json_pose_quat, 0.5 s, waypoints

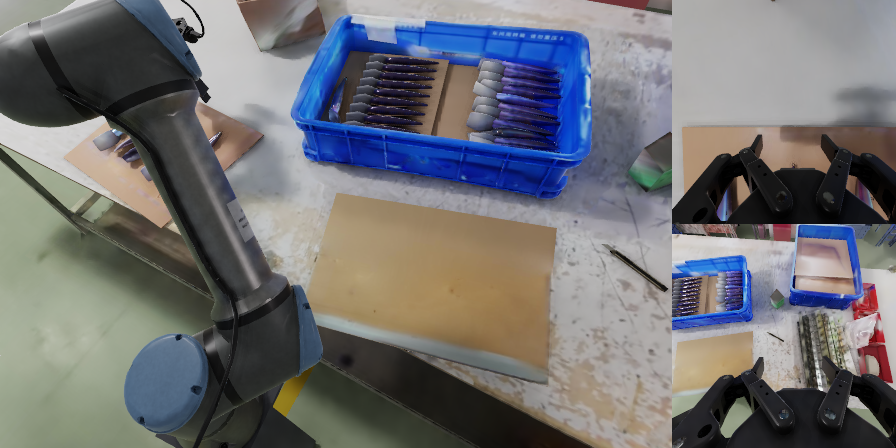R 370 -369 427, 48 -1 -88, -1 -100 1, 88. L 646 777 53, 25 -5 -97, -22 -97 -1, 88. Camera -5 1 766, 47 30 -83, 40 -91 -10
{"right": {"position": [0.370, -0.369, 0.427], "rotation": [0.006, 0.969, -0.002, 0.248], "gripper": 0.088}, "left": {"position": [0.646, 0.777, 0.053], "rotation": [0.012, 0.985, -0.112, 0.128], "gripper": 0.088}}

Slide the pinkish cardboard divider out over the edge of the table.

{"left": {"position": [0.675, 0.770, 0.037], "rotation": [0.014, 0.986, -0.111, 0.126]}}
